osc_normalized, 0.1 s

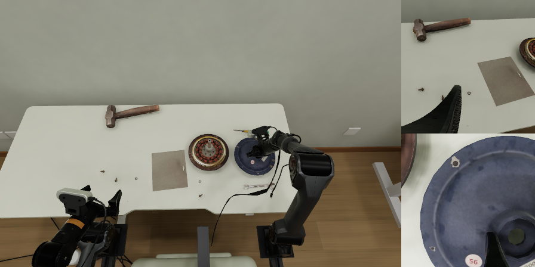R 364 -289 87, 23 16 -96, 41 -91 -5, 43. L 103 279 312, 85 -18 -49, -15 -98 10, 100. Camera -100 -20 1048, 50 -1 -87, 1 -100 1

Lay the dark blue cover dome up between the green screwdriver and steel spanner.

[-0.001, 0.007, -0.049, 0.000, 0.000, 0.000, 1.00, 0.000, 0.000, 0.000, 0.000, 0.000, 0.000, -1.00]
